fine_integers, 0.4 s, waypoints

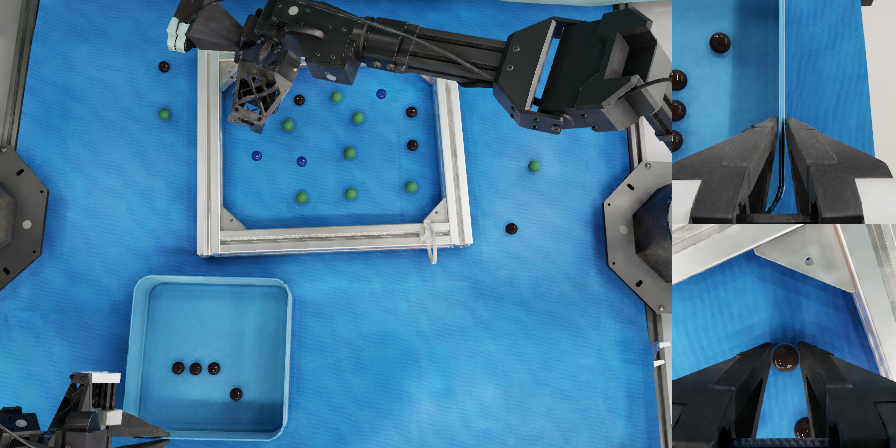R 194 96 17, 6 19 -98, 95 -33 0, 14. L -258 193 62, 0 -73 -68, -100 0 0, 3. Camera -159 11 791, 21 -3 -98, 2 -100 3
19410,9583,1698,-24542,-17506,-2406,1421,-25805,19337,6158,17359,-17385,7609,262

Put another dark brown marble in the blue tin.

19392,9518,2368,-24581,-17476,-2258,360,-25813,19329,6157,17350,-17398,7617,0
